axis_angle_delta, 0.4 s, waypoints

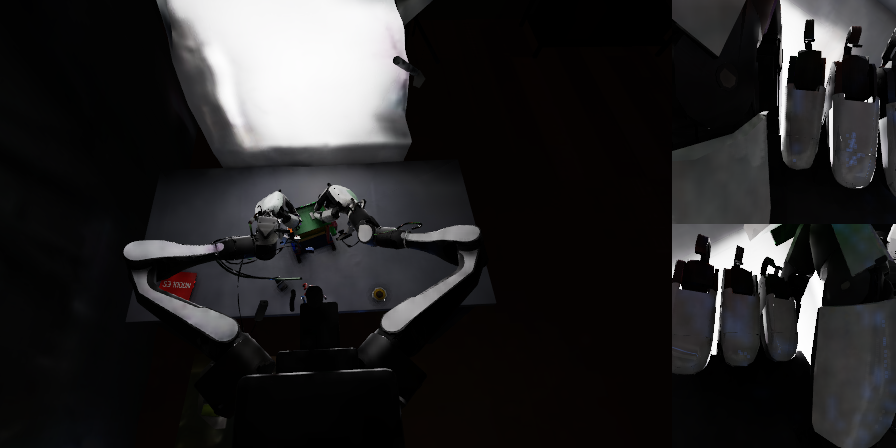R 456 -3 144, 3 97 -25, -100 3 0, 0, tips 40 85 66, 40 60 72, 24 76 9, 40 74 -4, 55 73 -17. L 430 57 160, 30 -84 -45, 92 38 -8, 3, tips 34 -85 68, 32 -54 71, 19 -71 12, 33 -72 -1, 47 -71 -13. Camera -169 -33 1194, 48 -3 -88, -4 -100 1

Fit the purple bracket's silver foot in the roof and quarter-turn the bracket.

right position: -1.7 -0.6 -2.6; rotation: -0.70 0.55 0.45 4.5; thumb: 0.0 0.0 0.0; index: 0.0 0.0 0.0; middle: 0.0 0.0 0.0; little: 0.0 0.0 0.0
left position: 0.0 -0.4 -0.6; rotation: 1.00 -0.05 0.00 6.7; gripper: 0.0; thumb: 0.0 -0.1 0.0; index: 0.0 0.1 0.0
